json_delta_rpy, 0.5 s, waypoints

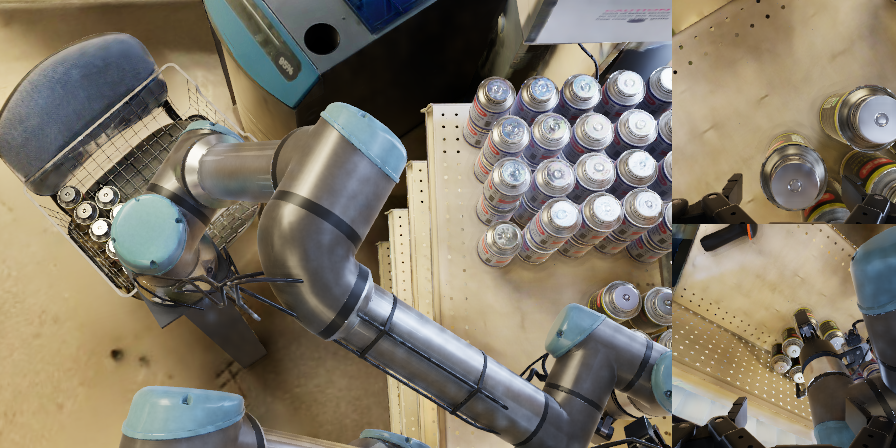R 373 -358 398, 46 4 -89, 0 100 5, 88. L 446 -292 95, 0 0 -100, 91 41 0, 88. Camera 57 -122 1312, 16 24 -96, 82 -57 0

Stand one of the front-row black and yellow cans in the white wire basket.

{"left": {"position": {"x": 1.7, "y": 2.0, "z": -26.4}, "rotation": {"roll": 0.1, "pitch": 0.1, "yaw": 0.0}, "grip": 0.57}}
